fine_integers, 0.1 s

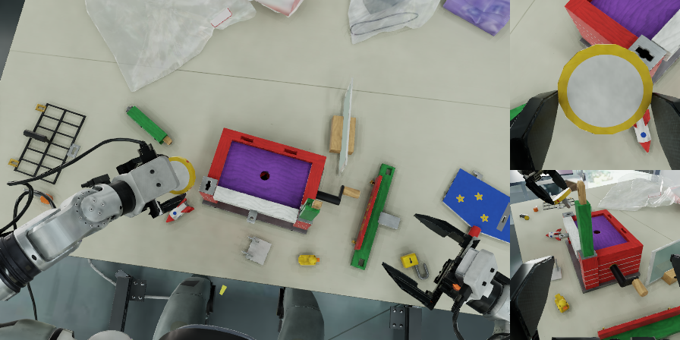R 231 -220 189, 44 88 -15, 89 -45 -2, 82. L 279 146 128, 52 -43 -73, -78 -59 -21, 62. Camera 141 -16 837, 24 4 -97, 17 -98 0
23102,-22041,18878,-16798,-10188,-14337,8205,27853,14645,12848,24570,-13523,10809,6162

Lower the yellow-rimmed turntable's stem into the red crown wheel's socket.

23248,-22202,19231,-16792,-10258,-14454,8260,30236,11915,14227,24792,-14465,9495,2080
